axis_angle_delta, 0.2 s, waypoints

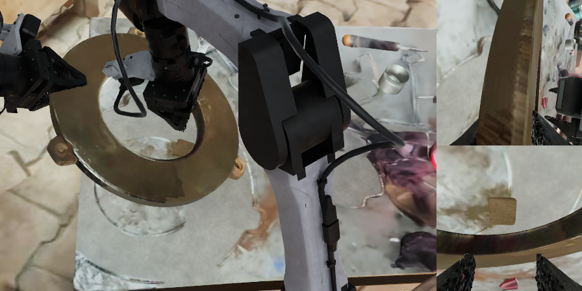R 340 -70 93, -10 -20 -97, 93 -37 -2, 47. L 377 98 116, 32 -77 -56, 1 -58 81, 31. Camera -119 2 719, 53 -16 -83, -9 -99 14

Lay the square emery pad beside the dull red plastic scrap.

right position: -0.7 -0.1 0.0; rotation: -0.90 0.43 -0.12 3.1; gripper: 4.7
left position: 2.2 0.0 2.0; rotation: 0.08 -0.99 -0.13 8.9; gripper: 0.0
